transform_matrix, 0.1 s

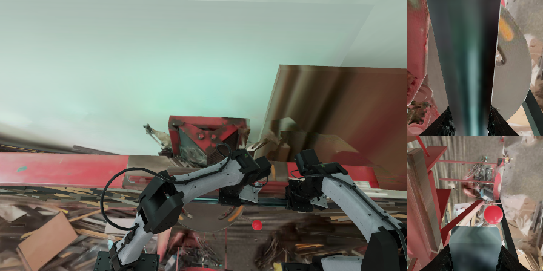R 216 -232 80, -1 17 -98, -100 0 1, 28. L 215 -6 94, -1 18 -98, -100 0 1, 28. Camera -90 46 922, 57 3 -82, 6 -100 0
right matrix: 0.003 -1.000 -0.007 0.216 -0.985 -0.004 0.173 -0.232 -0.173 0.007 -0.985 0.080; gripper: 0.028
left matrix: 0.003 -1.000 -0.011 0.215 -0.984 -0.005 0.181 -0.006 -0.181 0.010 -0.983 0.094; gripper: 0.028

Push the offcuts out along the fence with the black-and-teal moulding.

right matrix: 0.002 -1.000 -0.016 0.214 -0.985 -0.004 0.173 -0.233 -0.173 0.016 -0.985 0.080; gripper: 0.000
left matrix: 0.006 -1.000 -0.003 0.218 -0.983 -0.007 0.181 -0.007 -0.181 0.002 -0.984 0.094; gripper: 0.048
